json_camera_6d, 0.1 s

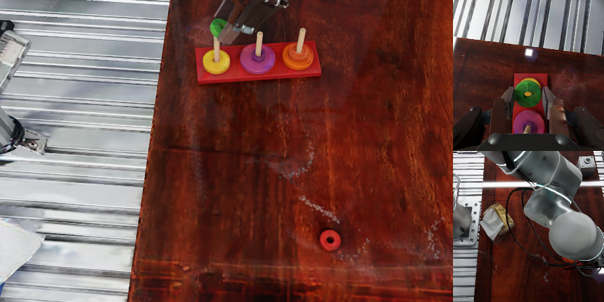R 0 -169 611, -47 49 73, -11 -86 51, 35. Camera 557, 1 -45 -89
{"arm": {"position": [0.000, -0.169, 0.611], "rotation": [-0.875, -0.160, -0.457, -0.108, -0.855, 0.507], "gripper": 0.035}}

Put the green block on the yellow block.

{"arm": {"position": [-0.003, -0.166, 0.614], "rotation": [-0.875, -0.158, -0.458, -0.111, -0.855, 0.507], "gripper": 0.000}}
